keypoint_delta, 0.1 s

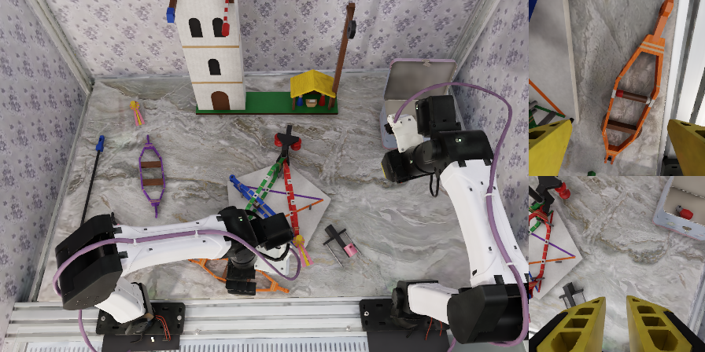R 274 737 430, -12 91 40, 95 -1 30, 18. L -59 890 257, 1 100 5, -8 5 -100, 90. Camera 953, -2 87 49, 100 2 0

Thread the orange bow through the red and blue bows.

R500500500504500501495500499 L486505499478496487518506490
